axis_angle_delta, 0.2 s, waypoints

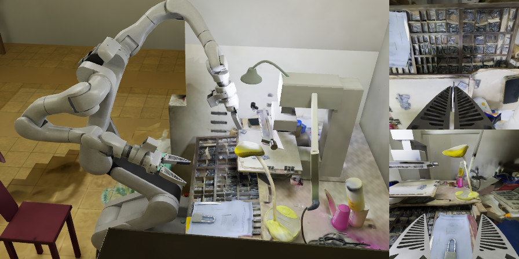R 356 -266 159, 93 -2 -36, -2 -100 0, 119. L 569 85 167, 36 0 -93, -1 100 0, 5. Camera 521 -1488 1217, -9 82 -56, 99 10 0

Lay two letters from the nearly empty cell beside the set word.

left position: 0.8 -0.1 -0.5; rotation: 0.15 -0.16 -0.98 0.6; gripper: 0.1
